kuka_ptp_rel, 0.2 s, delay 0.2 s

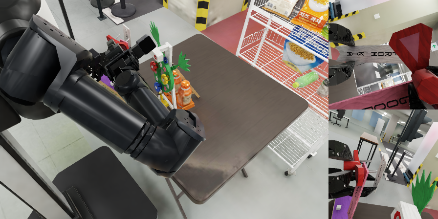R joints -43 -53 86 -134 -110 -5 -19, 319 102 206, 37 86 -35, 29 -46 -84, 21. L joints 5 36 -53 -99 5 -11 70, 417 189 107, 97 22 7, 23 -92 -31, 37. Camera -38 -644 820, 39 49 -78, 78 -63 0

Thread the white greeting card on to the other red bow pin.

R: GRIP(0.0)
L: PTP_REL {A1 1.35, A2 -0.58, A3 -0.19, A4 0.42, A5 -1.75, A6 -0.83, A7 1.06}
L: GRIP(0.0)
